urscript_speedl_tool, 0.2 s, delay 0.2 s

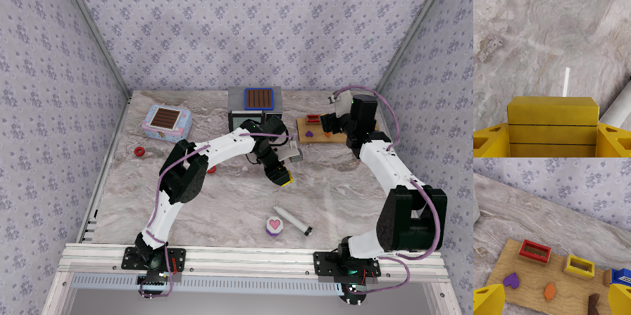R 319 695 603, -4 50 86, 94 -27 20, 70. L 145 822 429, 57 78 -27, 10 -40 -91, 50. Camera 906, -2 85 53, 100 2 0

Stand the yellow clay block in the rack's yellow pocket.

speedl(in_tool([0.029, -0.051, -0.069, -0.01, 0.19, -0.12]), a=5) # right
rq_move(62) # right
speedl(in_tool([0.014, -0.006, -0.036, -0.20, 0.18, -0.13]), a=5) # left
rq_move(151) # left
